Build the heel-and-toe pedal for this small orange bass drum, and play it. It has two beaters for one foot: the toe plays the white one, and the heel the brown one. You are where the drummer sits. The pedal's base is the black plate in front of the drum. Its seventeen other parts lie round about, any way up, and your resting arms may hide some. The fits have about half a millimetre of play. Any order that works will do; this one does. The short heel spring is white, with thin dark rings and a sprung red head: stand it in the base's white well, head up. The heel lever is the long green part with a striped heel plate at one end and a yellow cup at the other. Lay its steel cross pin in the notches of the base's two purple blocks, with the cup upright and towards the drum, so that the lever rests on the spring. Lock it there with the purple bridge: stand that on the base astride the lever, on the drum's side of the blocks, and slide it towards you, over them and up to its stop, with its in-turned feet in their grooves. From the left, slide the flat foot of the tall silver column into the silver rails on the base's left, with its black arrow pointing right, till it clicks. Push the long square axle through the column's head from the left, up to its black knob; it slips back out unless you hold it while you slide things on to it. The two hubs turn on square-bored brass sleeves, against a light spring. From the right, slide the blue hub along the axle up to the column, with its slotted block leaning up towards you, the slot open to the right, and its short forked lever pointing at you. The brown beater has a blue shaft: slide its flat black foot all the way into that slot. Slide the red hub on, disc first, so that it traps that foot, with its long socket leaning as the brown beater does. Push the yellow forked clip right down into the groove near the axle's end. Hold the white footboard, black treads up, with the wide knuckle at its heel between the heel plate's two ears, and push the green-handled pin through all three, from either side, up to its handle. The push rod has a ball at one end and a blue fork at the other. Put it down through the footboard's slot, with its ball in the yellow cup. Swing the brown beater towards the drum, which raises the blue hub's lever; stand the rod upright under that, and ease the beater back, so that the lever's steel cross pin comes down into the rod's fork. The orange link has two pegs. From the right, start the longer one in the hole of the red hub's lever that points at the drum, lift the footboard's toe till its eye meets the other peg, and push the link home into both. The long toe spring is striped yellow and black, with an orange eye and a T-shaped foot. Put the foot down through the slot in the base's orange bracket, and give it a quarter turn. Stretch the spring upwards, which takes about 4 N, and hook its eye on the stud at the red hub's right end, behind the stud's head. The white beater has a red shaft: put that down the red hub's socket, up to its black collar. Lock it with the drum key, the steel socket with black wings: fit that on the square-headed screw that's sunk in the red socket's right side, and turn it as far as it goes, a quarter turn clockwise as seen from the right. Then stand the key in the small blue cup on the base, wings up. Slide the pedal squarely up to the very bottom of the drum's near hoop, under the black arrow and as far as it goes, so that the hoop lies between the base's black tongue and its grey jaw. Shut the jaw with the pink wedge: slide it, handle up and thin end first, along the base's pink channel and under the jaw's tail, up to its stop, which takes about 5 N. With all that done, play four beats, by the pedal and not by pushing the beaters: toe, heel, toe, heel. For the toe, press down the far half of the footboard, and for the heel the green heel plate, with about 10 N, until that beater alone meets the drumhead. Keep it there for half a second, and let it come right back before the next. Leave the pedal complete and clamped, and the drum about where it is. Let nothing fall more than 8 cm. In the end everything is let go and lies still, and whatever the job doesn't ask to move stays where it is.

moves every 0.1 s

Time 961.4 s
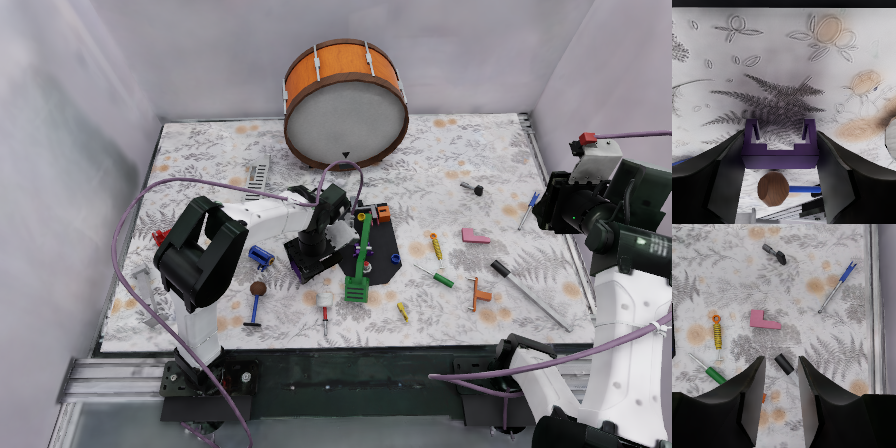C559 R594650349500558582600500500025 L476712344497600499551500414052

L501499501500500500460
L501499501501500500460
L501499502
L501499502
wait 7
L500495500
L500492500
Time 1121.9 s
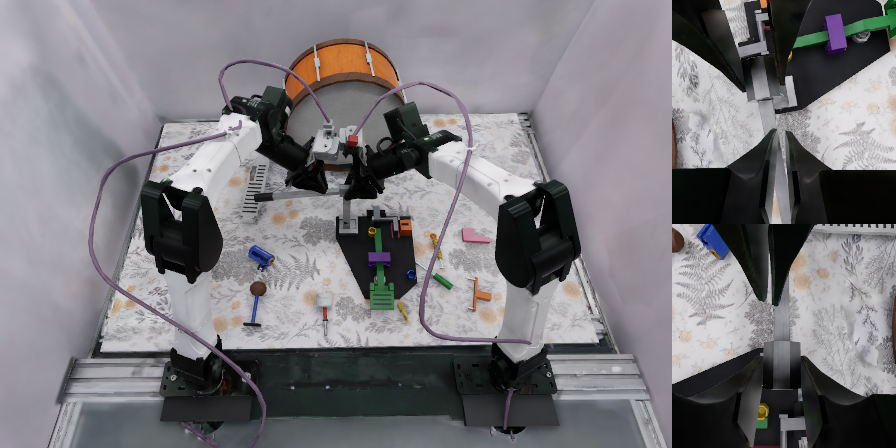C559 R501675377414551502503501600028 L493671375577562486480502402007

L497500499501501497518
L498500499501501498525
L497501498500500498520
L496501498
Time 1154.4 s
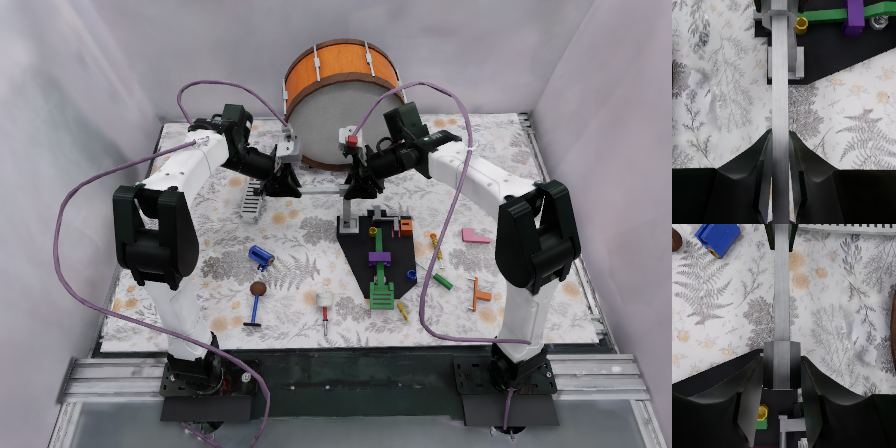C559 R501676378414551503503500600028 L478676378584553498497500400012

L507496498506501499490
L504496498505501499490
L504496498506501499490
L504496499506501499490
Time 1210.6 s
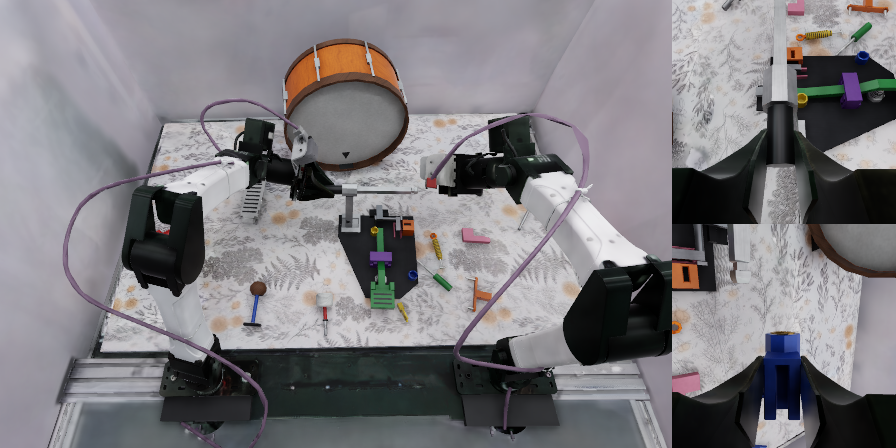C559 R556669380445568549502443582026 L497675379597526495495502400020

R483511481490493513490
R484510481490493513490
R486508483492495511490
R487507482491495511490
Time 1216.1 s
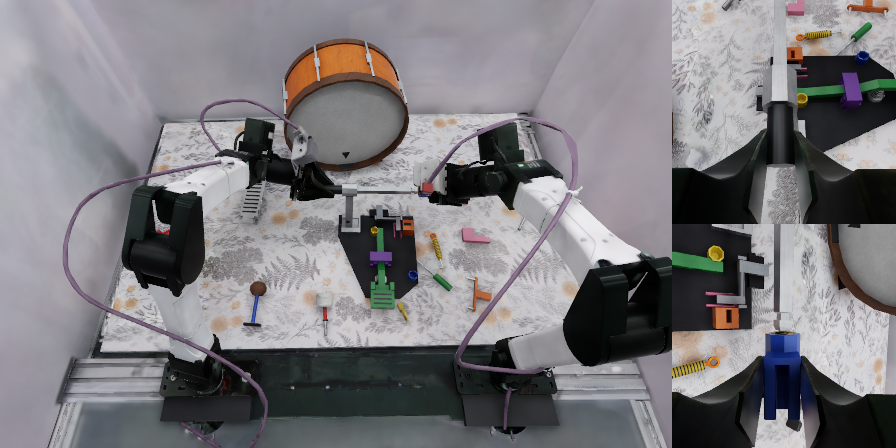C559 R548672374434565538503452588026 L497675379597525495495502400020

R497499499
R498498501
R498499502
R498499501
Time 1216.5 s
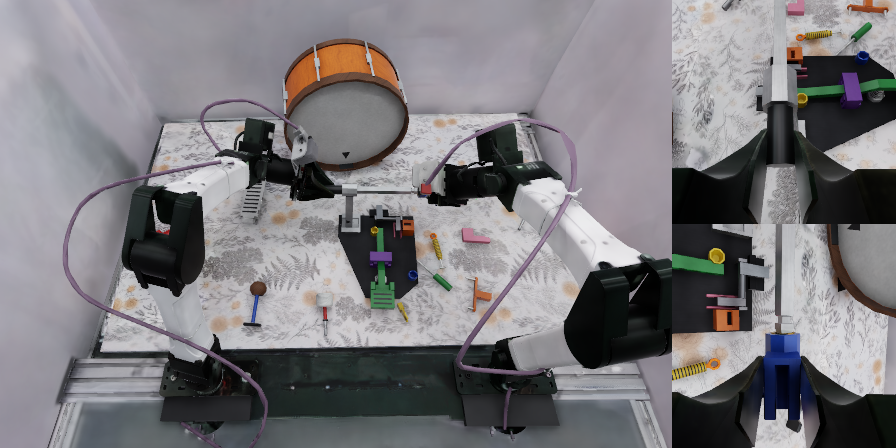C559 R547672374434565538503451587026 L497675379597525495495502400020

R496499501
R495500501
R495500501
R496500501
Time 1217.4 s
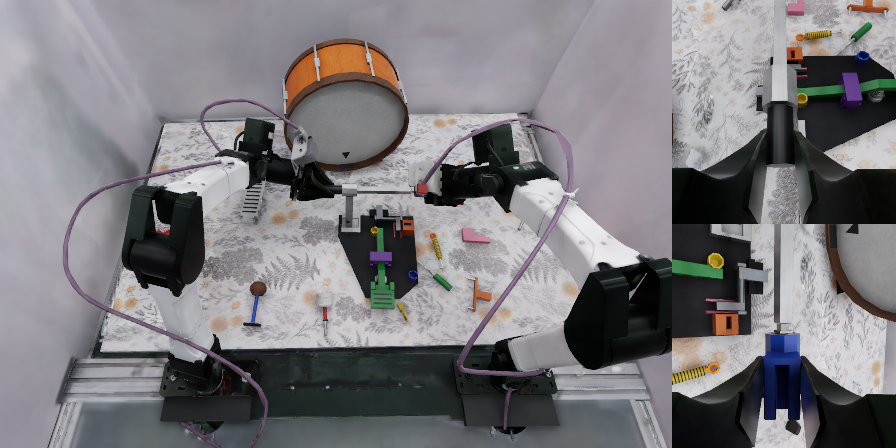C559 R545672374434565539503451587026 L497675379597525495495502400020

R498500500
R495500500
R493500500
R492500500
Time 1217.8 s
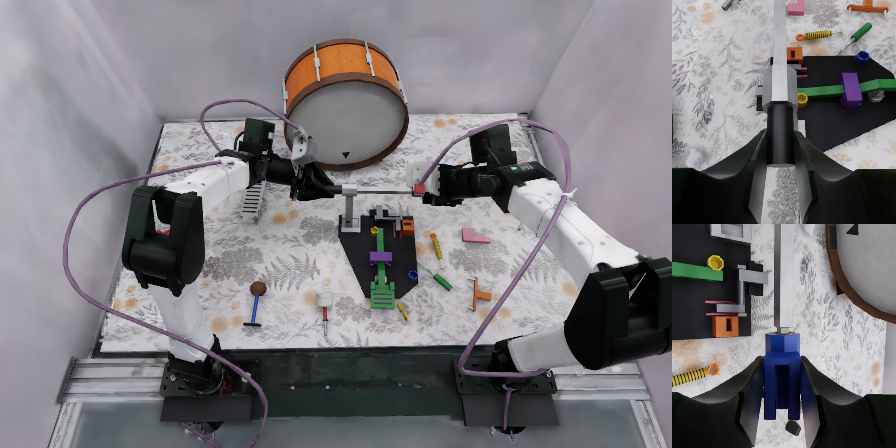C559 R544672374435565539503451587026 L497675379597525495495502400020

R491500500
R490500500
R489500500
R488500501
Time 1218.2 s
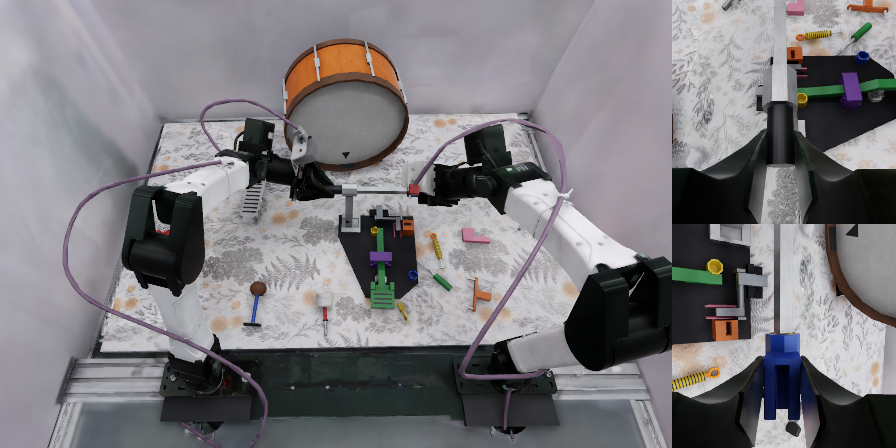C559 R543672374436566540504451587026 L497675379597525495495502400020

R487500501
R485500500500498502500
R483499500500497502500
R481499500500496503500
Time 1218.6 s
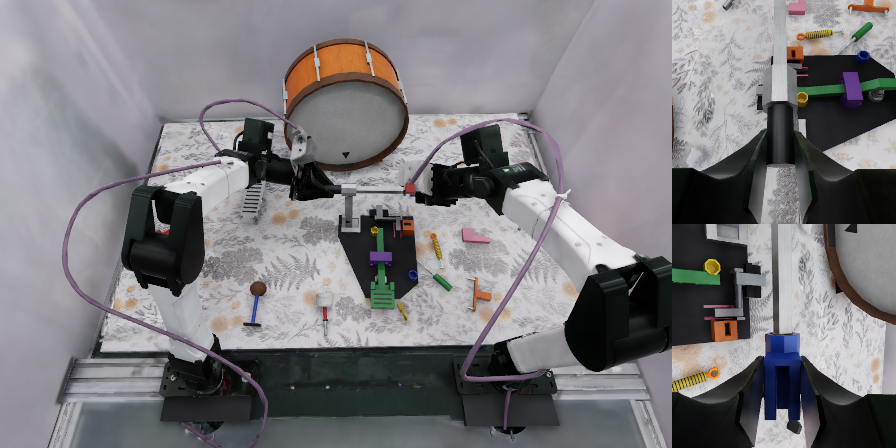C559 R542672374438566542505451587026 L496675379597525496495502400020

R500500500500500500500
hold
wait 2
R501500499500497501500
R503500499500495501500
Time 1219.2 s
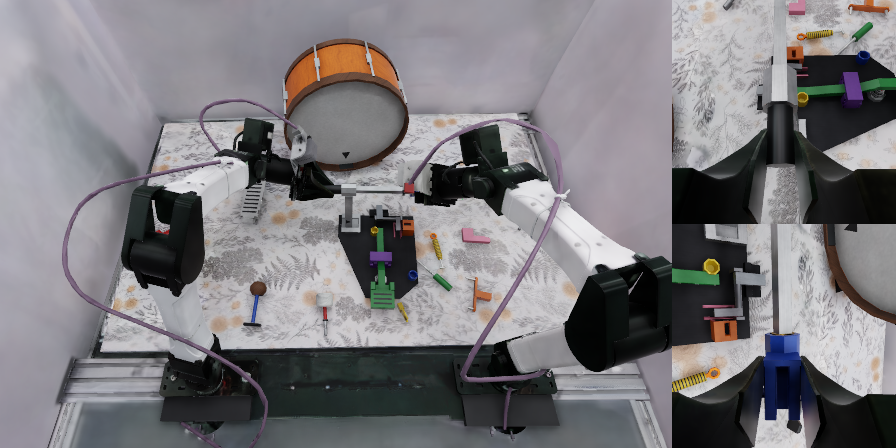C559 R542672374438567542505451587026 L497675379597525496495502400020

R501499499498496501500
R496499499496496501500
R494500499498497501500
R495500500500498502500
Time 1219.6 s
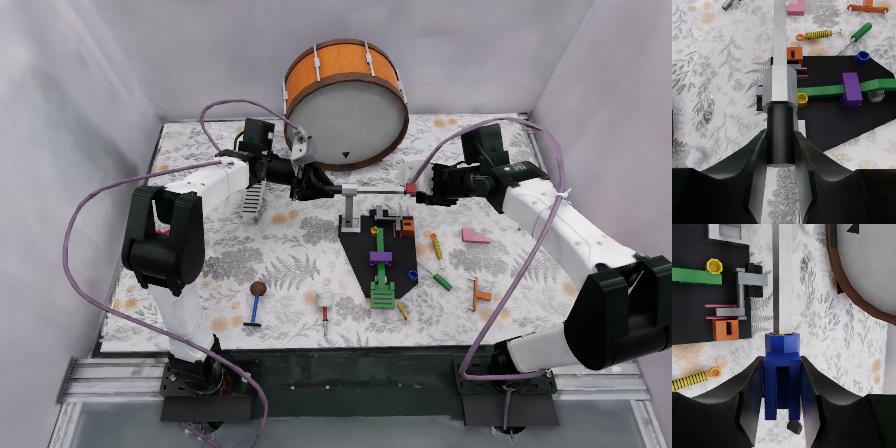C559 R543672374437567540504451587026 L497675379597525495495502400020

R494500500503497502500
R492500500505496502500
R491500499502496501500
R491499499499496501500
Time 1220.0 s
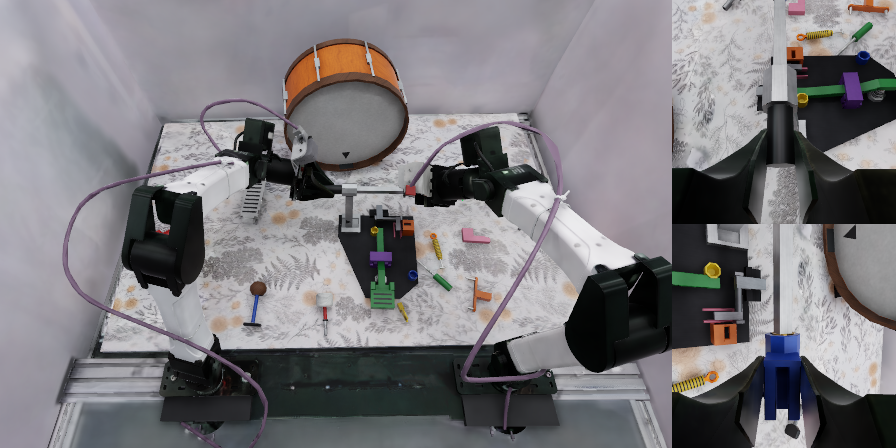C559 R542672374436565541504449586026 L497675379597525496495502400020

R491499500496497500500
R491499501494497499500
R490499500496498499500
R490499500500499499500
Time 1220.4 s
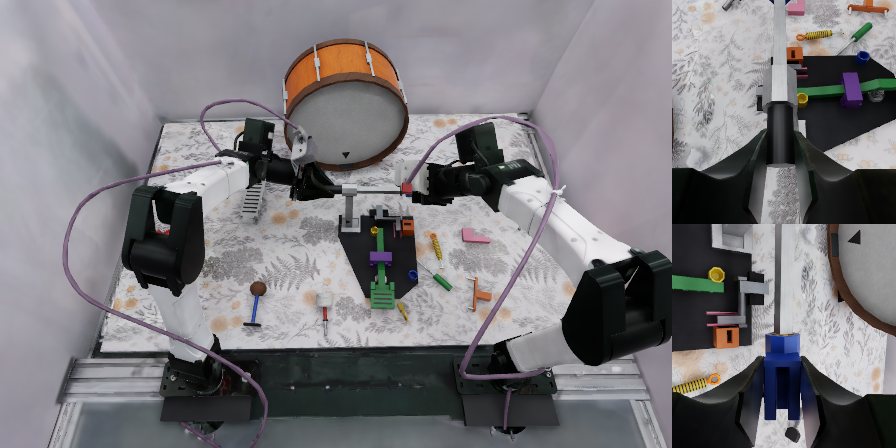C559 R540672374436567538502452587026 L497675379597525496495502400020

R492499499503500500500
R492500499505501500500
R492500500503501501500
R492499501499500502500
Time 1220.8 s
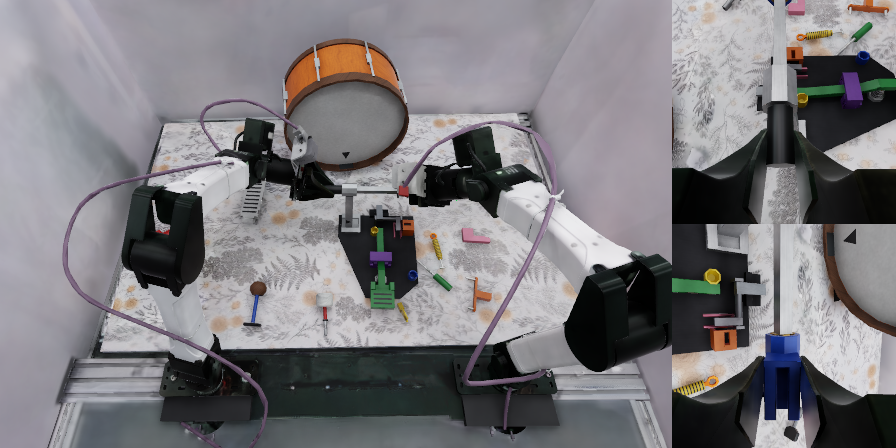C559 R539672374437566542504449586026 L497675379597525496495502400020

R491499501496498503500
R490499501494497503500
R488499501496497502500
R486499500499497501500
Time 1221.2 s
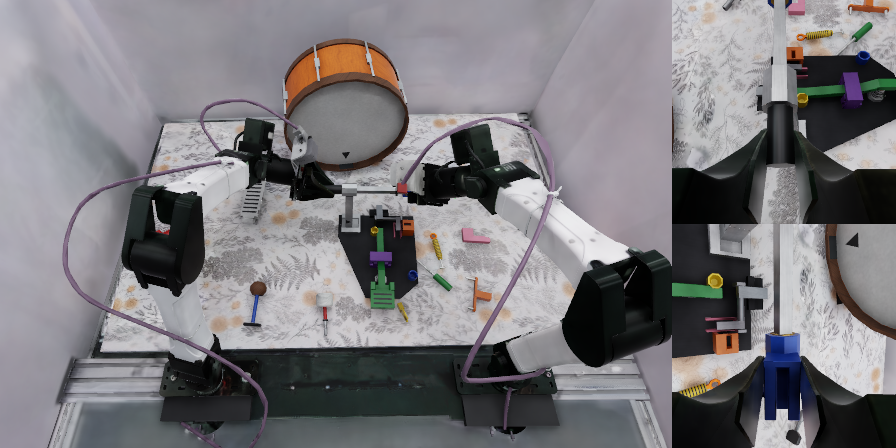C559 R538672374436566540503451587026 L497675379597525496495502400020

R489499499
R492499500
R494500500
R494500500
R494500501
R494500500
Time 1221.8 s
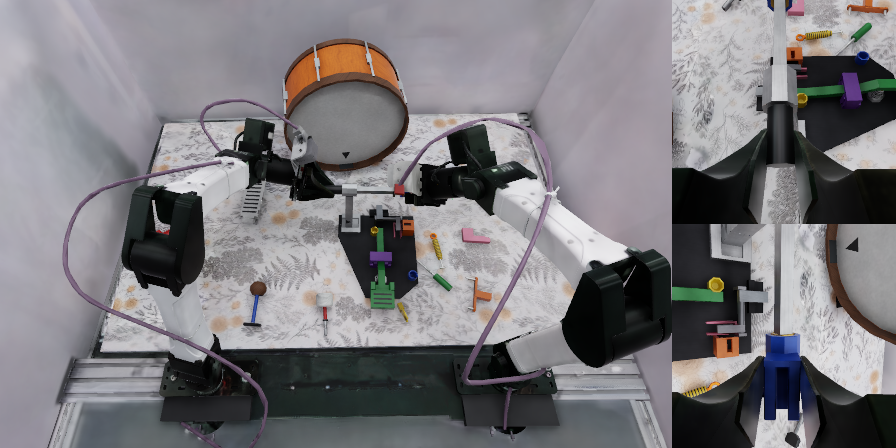C559 R537672374436566540503451587026 L497675379597525495495502400020

R495499501
R495500501
R496500501
R496500501
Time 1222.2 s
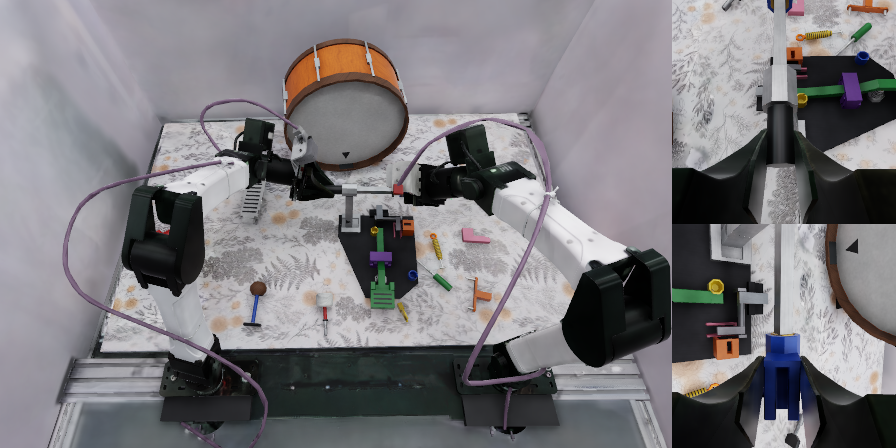C559 R536672374436566540503451587026 L497675379597525495495502400020

R497499501
R498499500
hold
hold
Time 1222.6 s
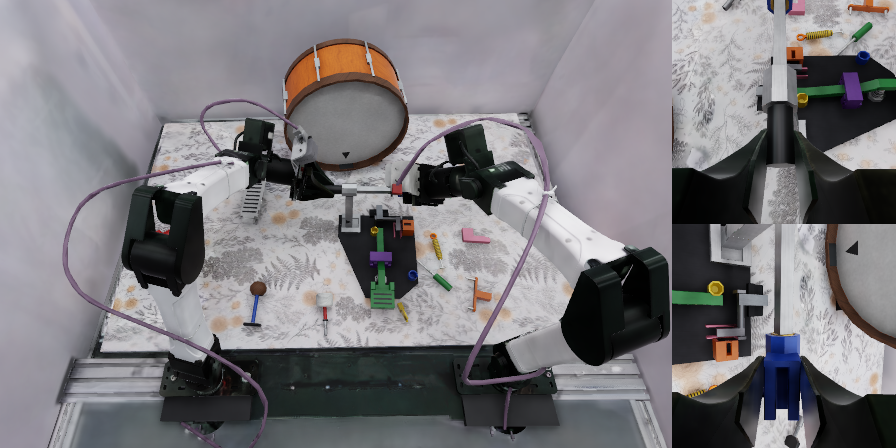C559 R536672374436566539503451587026 L497675379597525496495502400020

hold
R499500500
R498500499
R497500499
R495500500
R494500500
R492499500499499501500
R491500500
R490500500
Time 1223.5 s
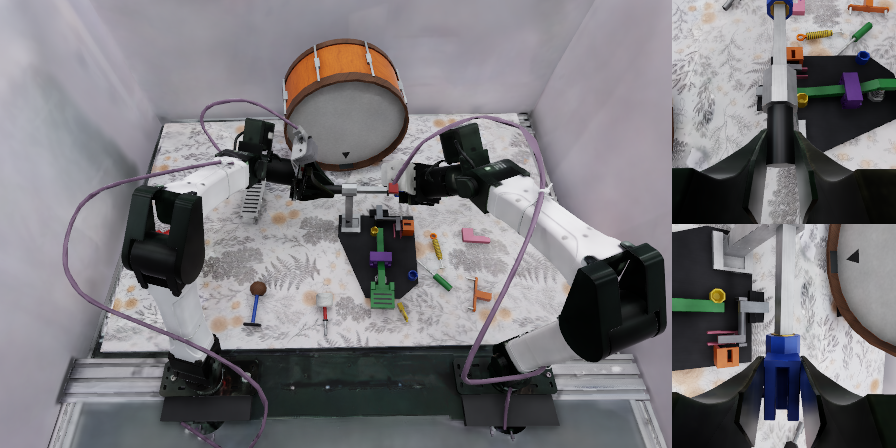C559 R533672374435566538502452587026 L497675379597525496495502400020

R493500500
R493500500
R492500500
R493500500
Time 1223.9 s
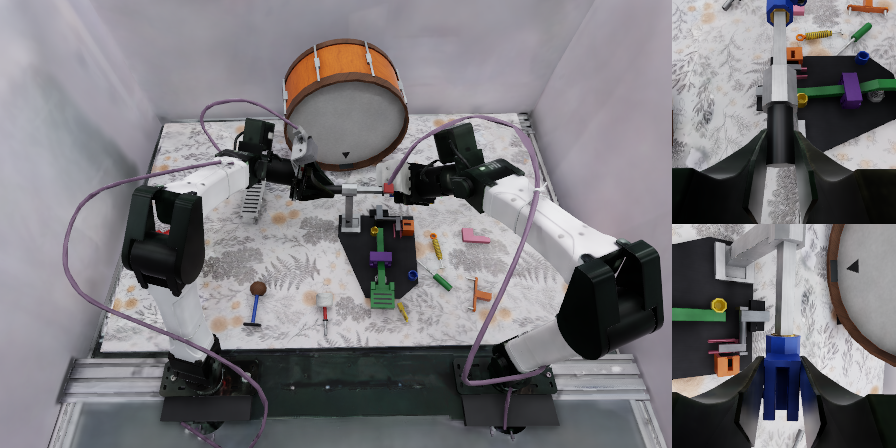C559 R530672374434565537501452588027 L497675379597525495495502400020

R493500501
R495500501
R495501501500503499500
R495501501500503499500
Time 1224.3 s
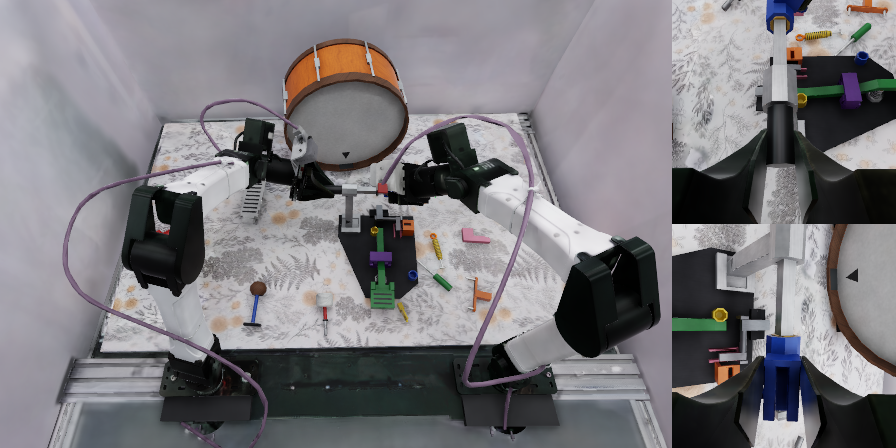C559 R527672374433565536500452588027 L497675378597525495495502400020

R495501501500503499500
R495501501500503498500
R495501501500503498500
R495501501500503498500
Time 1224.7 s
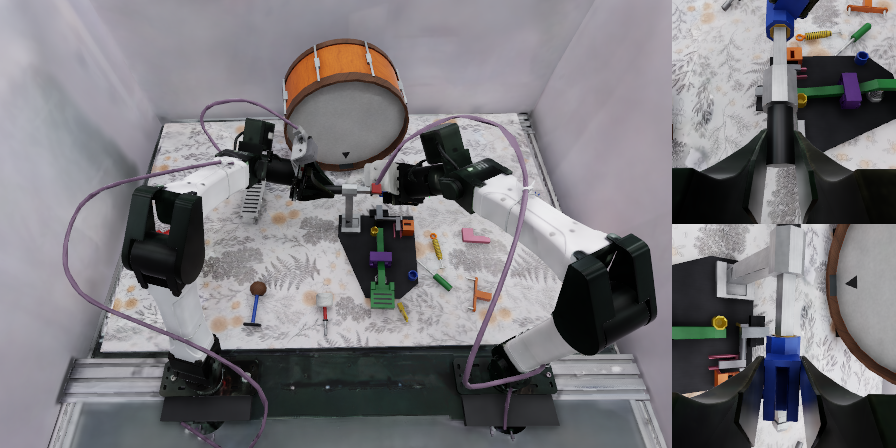C559 R524671374433565536500452587027 L497675378597525495495502400020

R496501501500503499500
R495501501500503499500
R494501501500503499500
R495501501500503499500
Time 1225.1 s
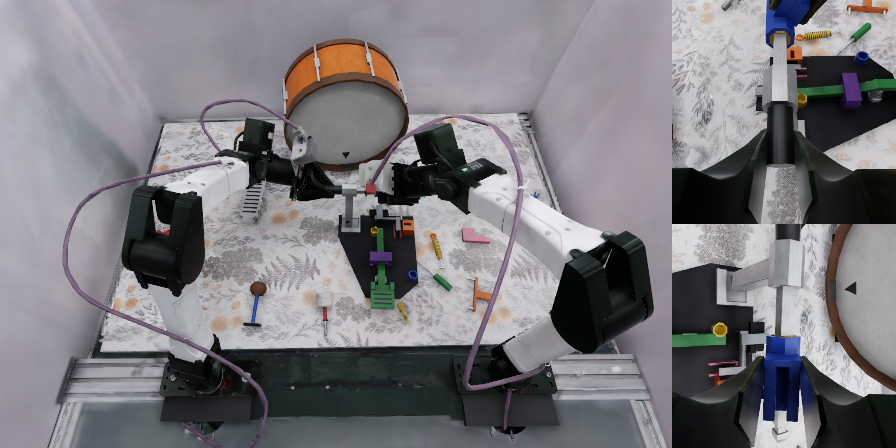C559 R522671374433565536500451587027 L497675378597525495495502400020

R495501501500503499500
R495501501500503499500
R495501501500503498500
R494501501500503498500
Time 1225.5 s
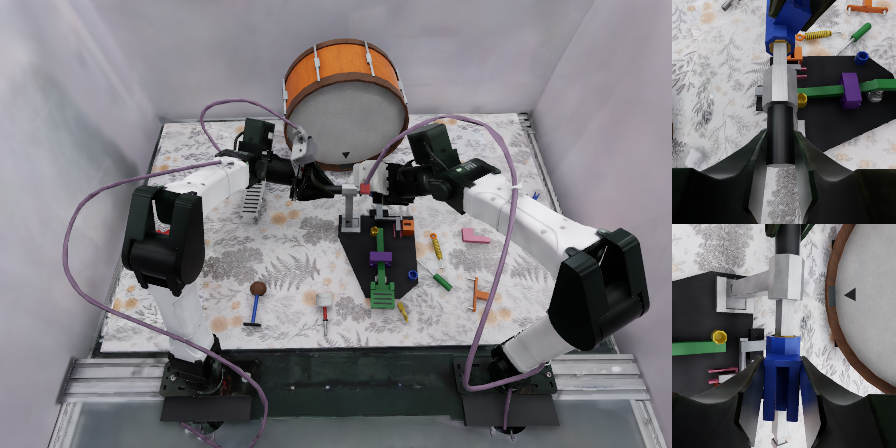C559 R519672375433565536500451587027 L497675378597525495495502400020

R494501501500503498500
R495501501500503499500
R495501501500503499500
R494501501500503499500
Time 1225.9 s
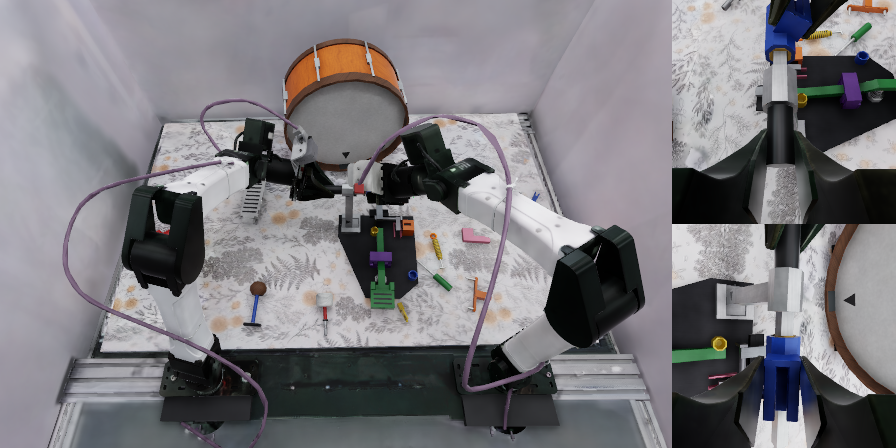C559 R517672375433565536500451587027 L497675378597525495495502400020

R494501501500503499500
R494500501500503499500
R494500501500503499500
R494501501500503499500
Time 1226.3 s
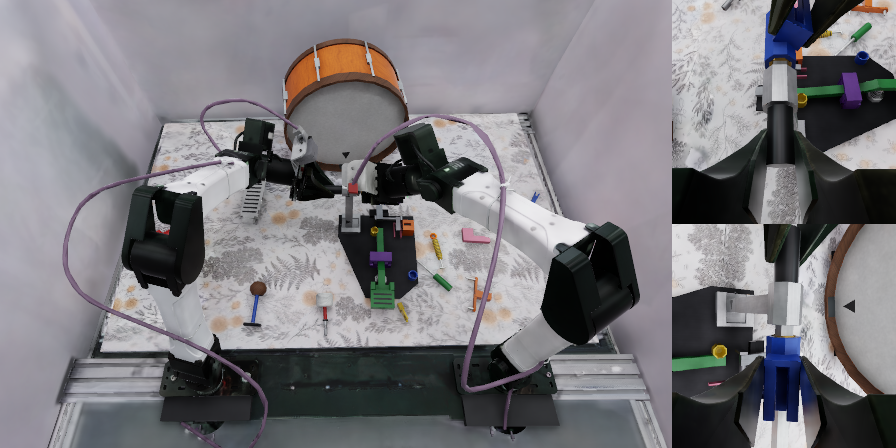C559 R514672375433565536500451587027 L497675378597525495495502400020

R494500501500503499500
R494500501500503499500
R495500501500503499500
R496500501500503499500
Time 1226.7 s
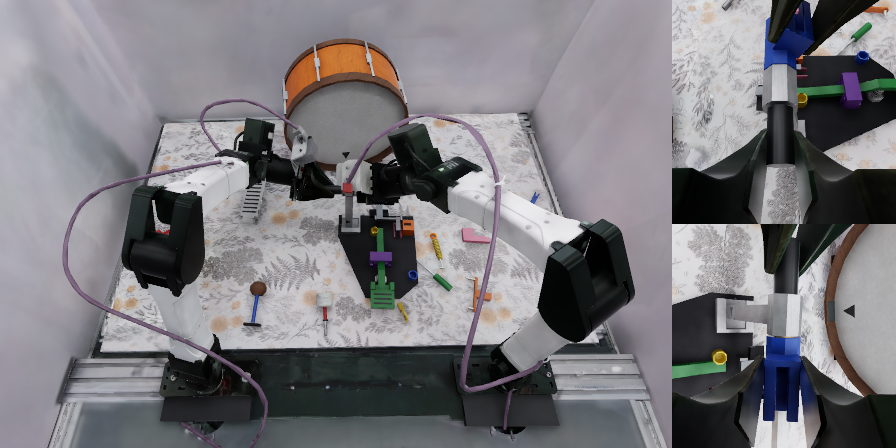C559 R512672375433565536500452588027 L497675379597525495495502400020

R496500500500503499500
R496500500
R497500500
R497500500
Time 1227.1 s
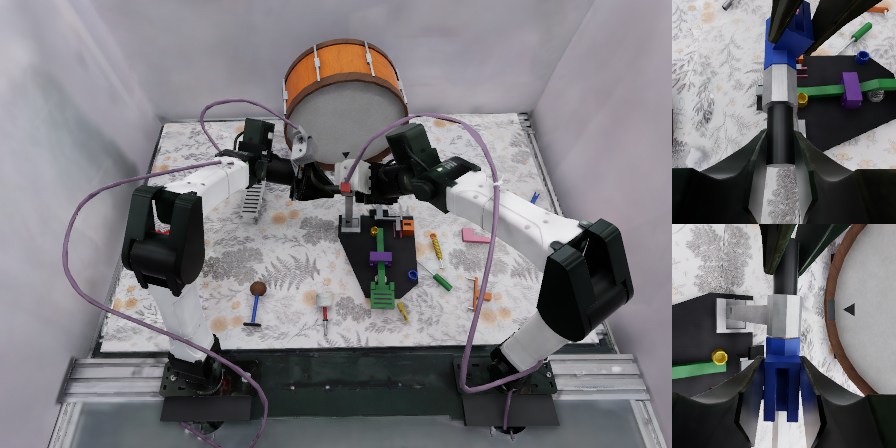C559 R512672375434566537501452588027 L497675379597525496495502400020

R497500500
R497500500
R498501500
hold
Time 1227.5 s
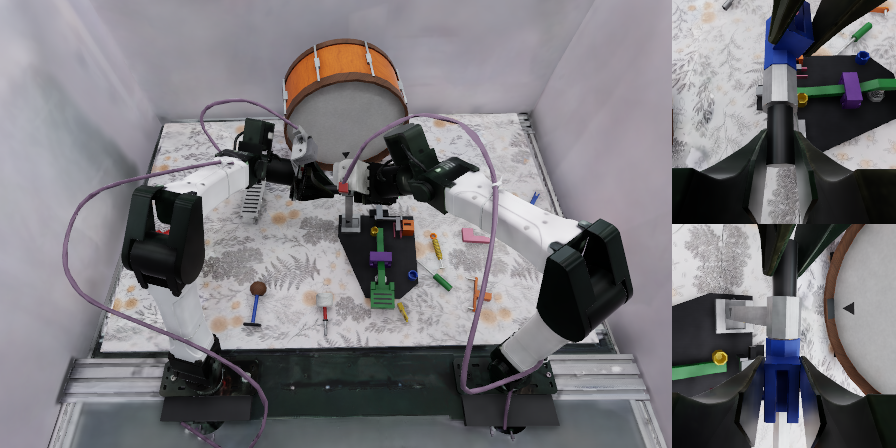C559 R511671375435566538502452587026 L497675379597526496495502400020

hold
hold
hold
R499501500501499500514
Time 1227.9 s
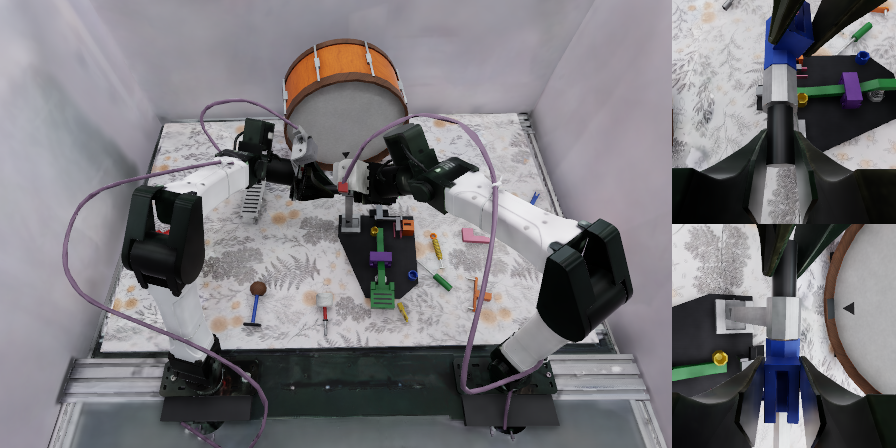C559 R511671375435566538502452587028 L497675379597526496495502400020

R499501500500499500512
R502502501500500499509
R512503504499503498500
R514502506500504498500
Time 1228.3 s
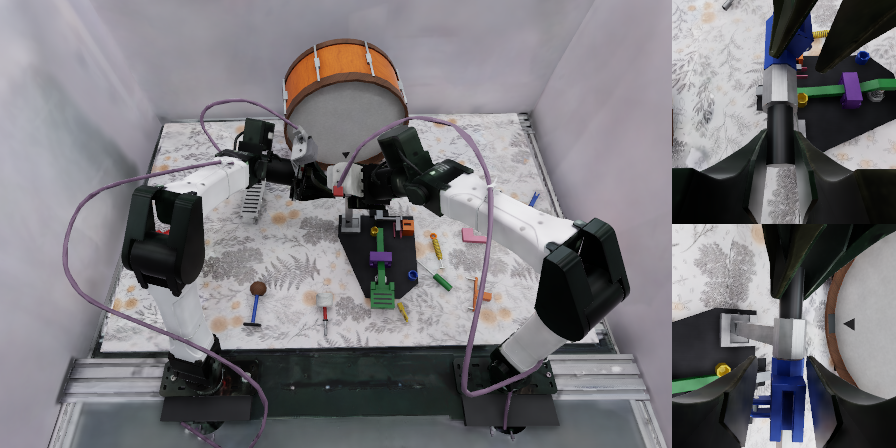C559 R507671374432564536500451587038 L497675379597525496495502400020

R512502504500504498500
R510502503500503498500
R507502501500502498500
R505502499
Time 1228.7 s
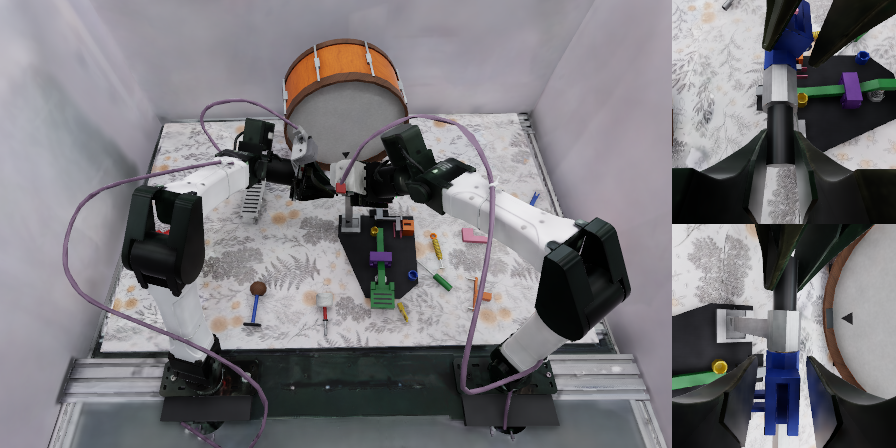C559 R509671375433564537501451587038 L497675379597525496495502400020

R505502499
R505502498
R504502498
R503501498
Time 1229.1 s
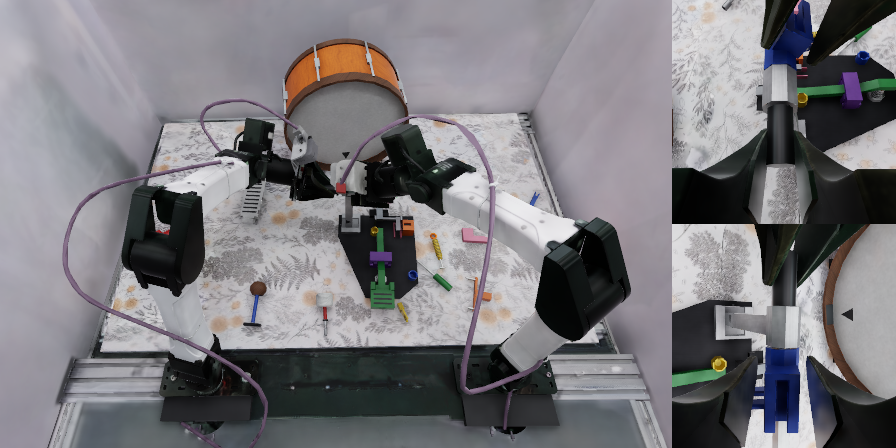C559 R510672375434565538502451587038 L497675379597525496495502400020

R502501498
R501500498
R500499498
R500497499
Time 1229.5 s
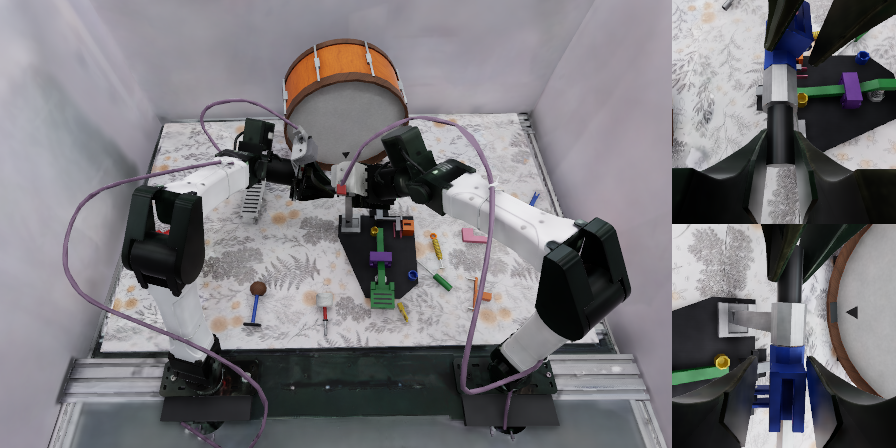C559 R510673375434566537501452588038 L497675379597525496495502400020

R499496500
R499497500
hold
hold
hold
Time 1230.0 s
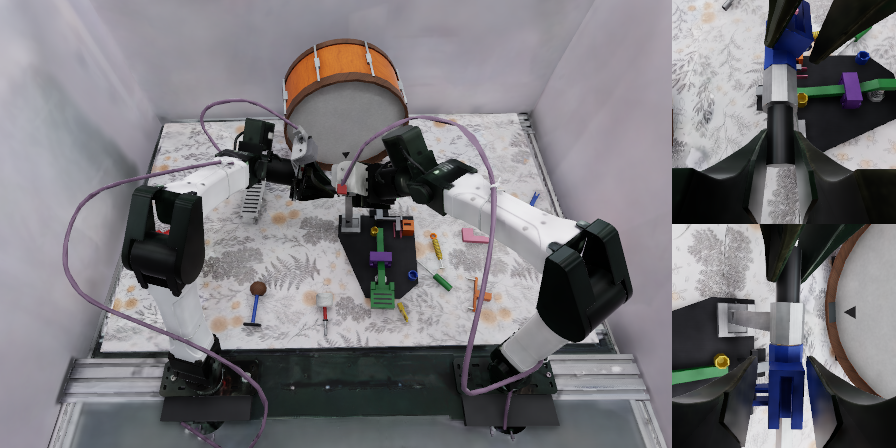C559 R510672374434565537502452587038 L497675379597525496495502400020

L500499500500500500514
L500499500500500500512
L500499501500500500510
L498497504
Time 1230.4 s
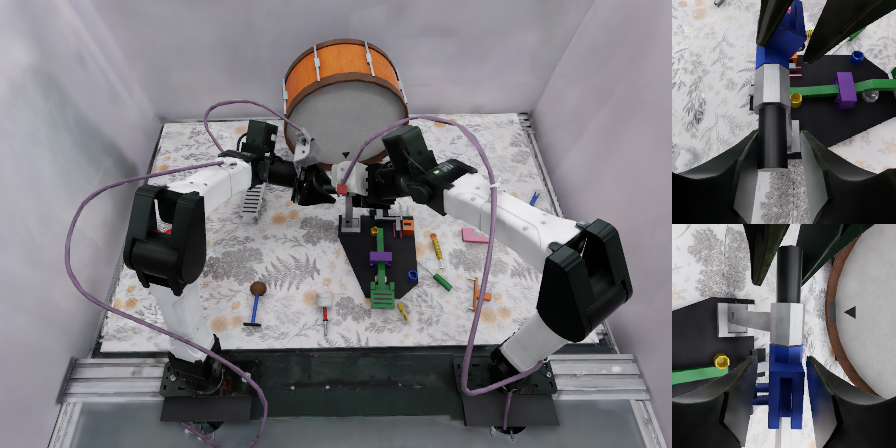C559 R510672374434565537502452587038 L498677377596526494494499400032

L497495505503499499500
L497495505503499499500
L498495504
L499495503
L499495503
L499496503
L499496502
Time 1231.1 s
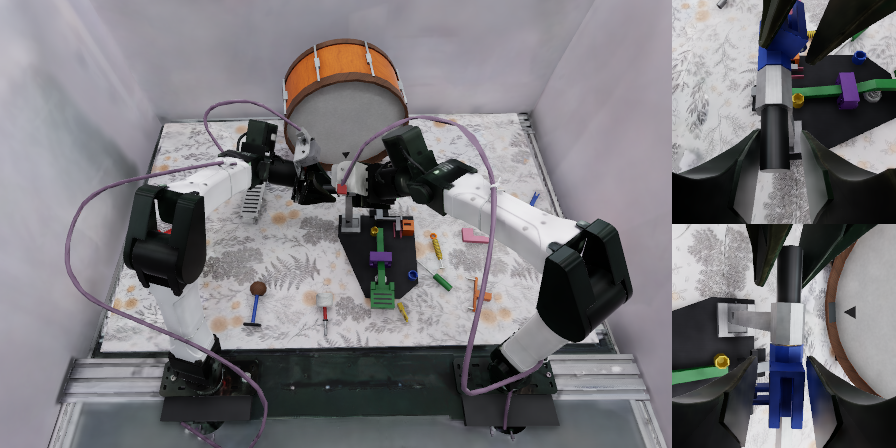C559 R510672374434565537502452587038 L498676378596526494494500400032

L499497501
L499497501
L499498500
L498498499
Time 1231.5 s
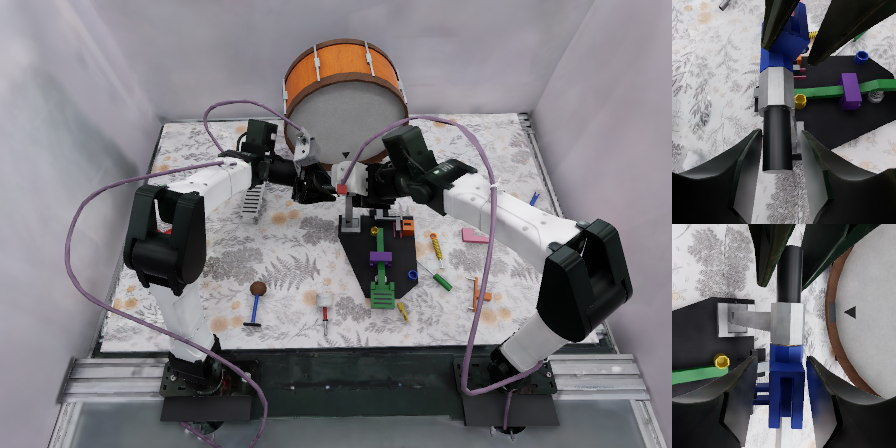C559 R510672374434565537502452587038 L498676378596526495494501400032

L499498499
L499498499
L499499499
hold
hold
L500498499
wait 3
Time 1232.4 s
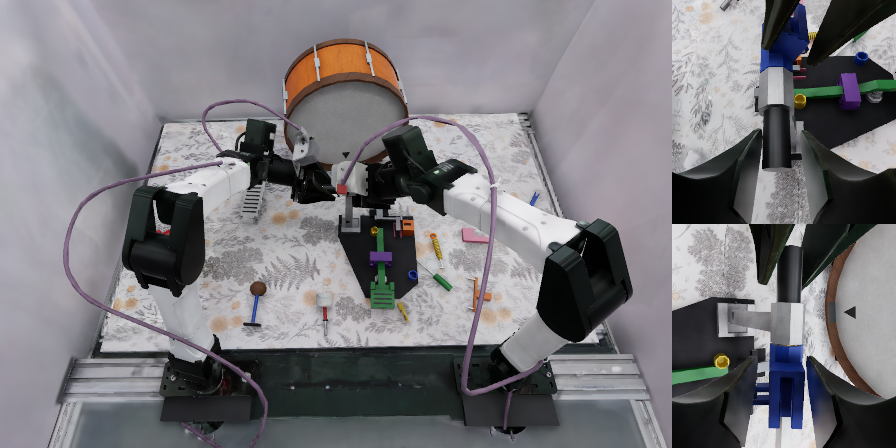C559 R510672374434565537502452587038 L497676378597526495495502400032

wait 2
R502497500 L497500500
R505494500 L493500501
R510490497 L486498501
R515485493 L480496501
R520479490500500502500 L476492500500501500500
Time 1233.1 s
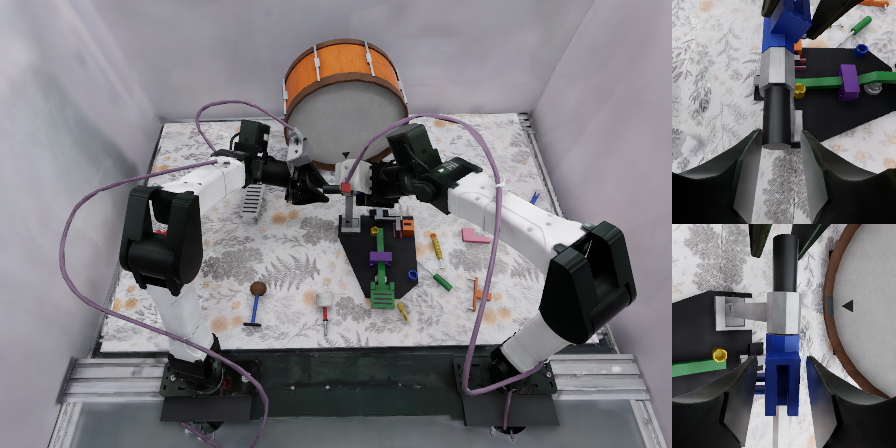C559 R513670375435565539502451587038 L493677378596527497497499400032

R522477487499500503500 L477488498500502500500
R529478486496503507500 L479487491497500503500
R535482486493506509500 L481491482492499507500
R528493487492505508500 L487494482492499506500
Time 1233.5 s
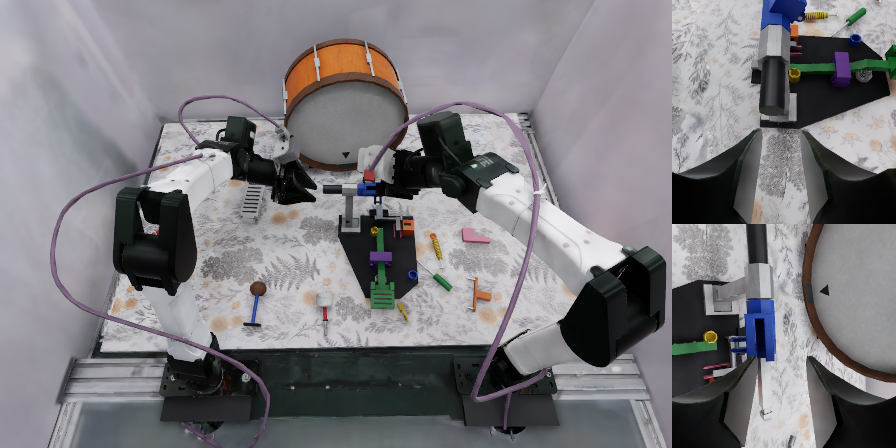C559 R523659374433559545510448585038 L486675376595531497499494400032

R529497484490507510500 L487494480491497509500
R529500481488508513500 L485496480491495512500
R526503481488507513500 L485497481491495512500
R530496481489509515500 L486502477489494514500
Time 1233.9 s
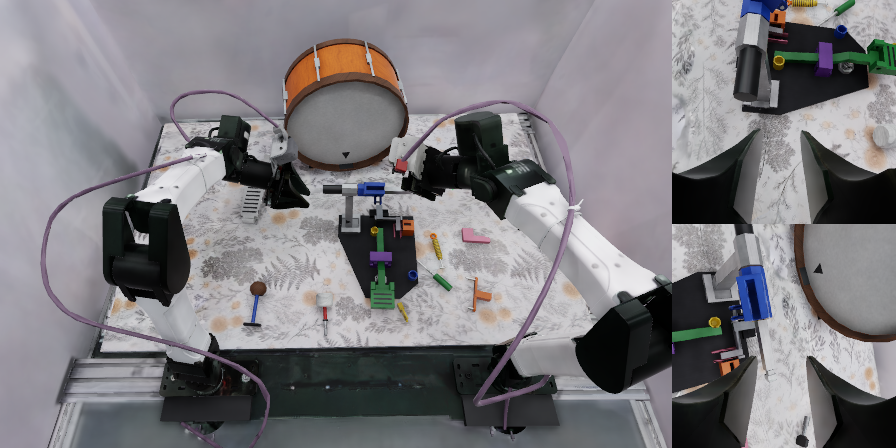C559 R534655372431554549524453585038 L483672371592538498503489401032

R529492480490509517500 L488510472485493515500
R523496480490507515500 L490514474484493514500
R523495478490507517500 L493516472484492515500
R524495477490507518500 L495516471484492516500
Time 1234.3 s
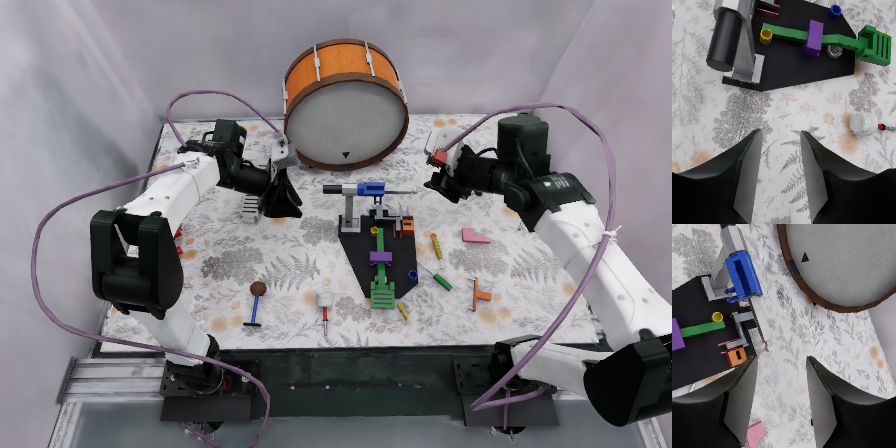C559 R544649367430546555539460583038 L479674365587549500512479403032

R520500478490506517500 L497516473486493514500
R521497475491507518500 L497515472486492515500
R519496472492506520500 L495516472486490516500
R515499475492505518500 L495516476487491515500
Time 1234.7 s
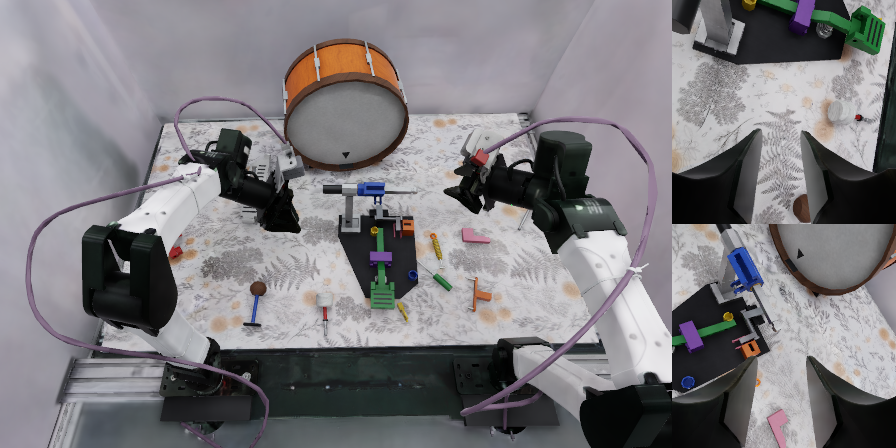C559 R553646360430537561553469579038 L478677356580560501523470407032

R516498472493506519500 L494515475488490515500
R515497470494505520500 L492516475488488516500
R511502472493504518500 L492516477489490514500
R512502468494504520500 L491515477490488515500
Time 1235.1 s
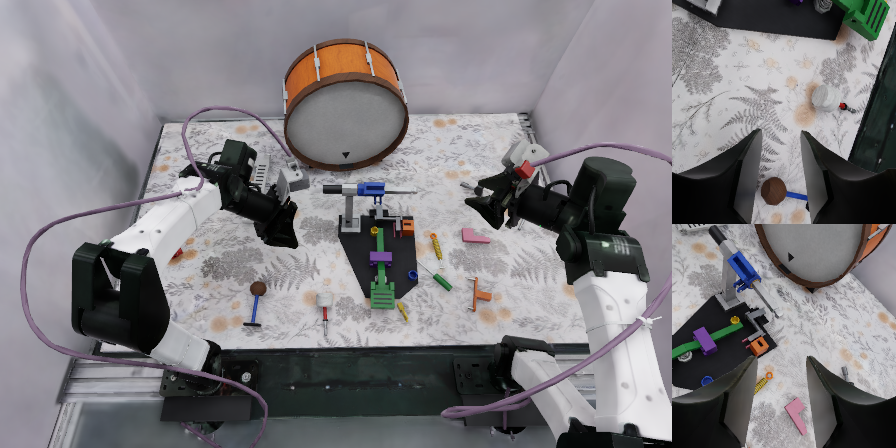C559 R561642352432526568565477573038 L476680349572569502535466413032

R509503465494504521500 L490515478490487516500
R506508470493502519500 L491515480491488514500
R504508469494503519500 L489515479492486515500
R500509469494501520500 L486517477492484517500
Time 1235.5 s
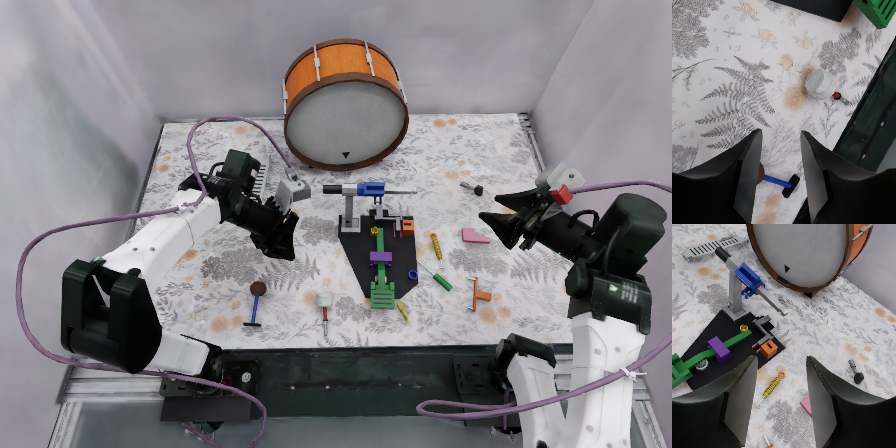C559 R564640342434514574573485567038 L473683342563578504550465421032

R499515473493500518500 L482519474492481518500
R498512479493500515500 L481518475494479519500
R494509489493497511500 L479519477495477519500
R494510495493496509500 L478519479496476519500
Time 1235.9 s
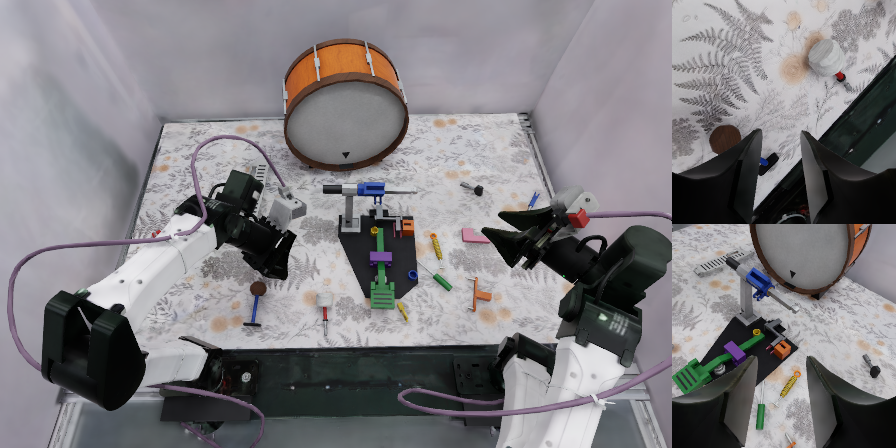C559 R565641336436508576576492565038 L469686334550586509566469431032

R497511499493497507500 L477520482497475518500
R499512501494498506500 L476519484499475518500
R499511501494498505500 L475519486501474517500
R499512501494498505500 L474518488503474516500
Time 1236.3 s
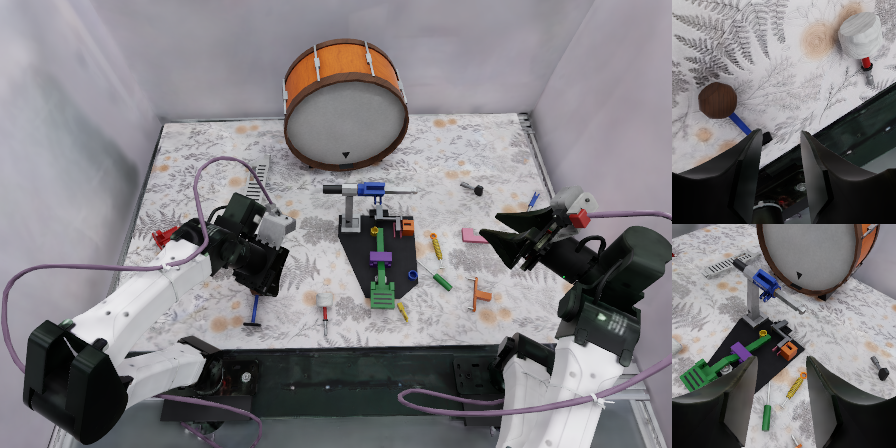C559 R564641335434507575575494566038 L462691326534593516583479448032

R500510501495499504500 L474517491505474515500
R501508502496500503500 L476516495505475513500
R501504502497500502500 L481513498505480511500
R501501501 L483511501505482510500
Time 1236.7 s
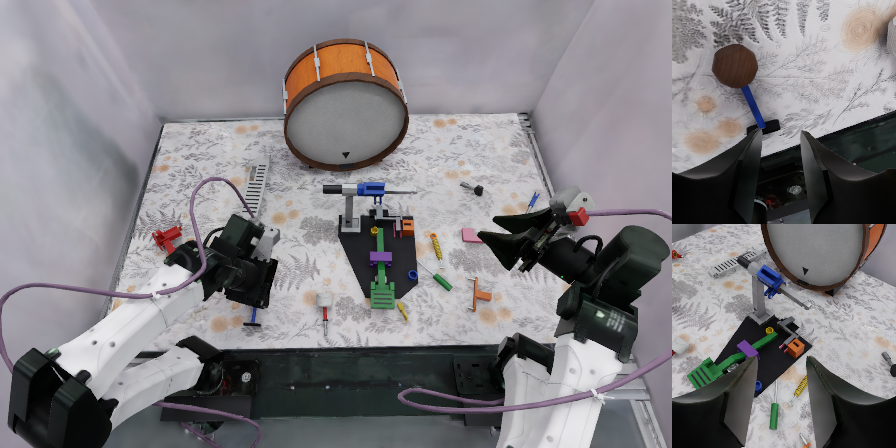C559 R564644336433508574574500567038 L456696321519595526594490468032

L485509502505485509500
L487507503506487508500
L488507503505489507500
L489506503505490507500
